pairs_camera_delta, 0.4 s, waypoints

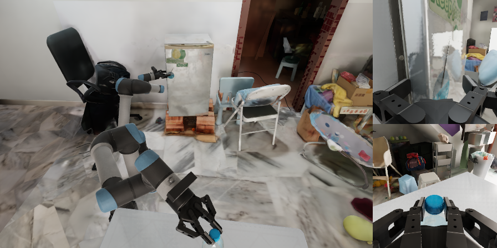R 72 302 555, 70 66 -28, -67 46 -58, 28. L -180 -509 1998, 88 -29 37, 47 55 -69, 85. Camera 1589, 0 -78 -62

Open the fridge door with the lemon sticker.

R: position x=+0 y=-18 z=+23 rotation rx=-0.1 ry=-2.5 rz=-2.0 grip=-28 | L: position x=-1 y=+22 z=-29 rotation rx=-0.1 ry=-1.0 rz=-0.8
